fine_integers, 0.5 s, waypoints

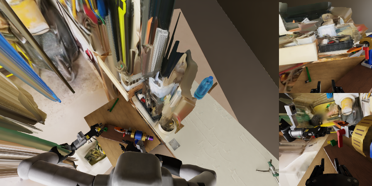R 256 133 25, 46 88 -13, 82 -48 -33, 28. L 362 293 49, 70 -70 -16, -71 -68 -15, 31. Camera 37 12 1202, 47 2 -88, 5 -100 1
25642,13316,2524,-17415,-6874,-12456,2762,36208,29320,4878,18986,-9550,17216,3089

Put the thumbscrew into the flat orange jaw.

25614,13320,2513,-17399,-6863,-12466,2748,34792,30940,2865,19811,-7331,16650,2992
